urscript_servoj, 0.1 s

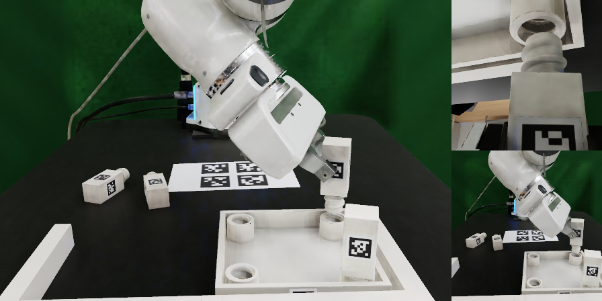R joints 11 21 -7 -135 90 137 -101, 494 104 99, 23 67 -70, -94 34 2, 30. Camera 991 -19 283, -95 1 -31, 2 100 -3
servoj([0.1875, 0.3727, -0.1229, -2.3601, 1.5655, 2.3876, -1.7702])
rq_move(160)

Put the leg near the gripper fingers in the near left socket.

servoj([0.1859, 0.3934, -0.1225, -2.3421, 1.5672, 2.3858, -1.7743])
rq_move(255)
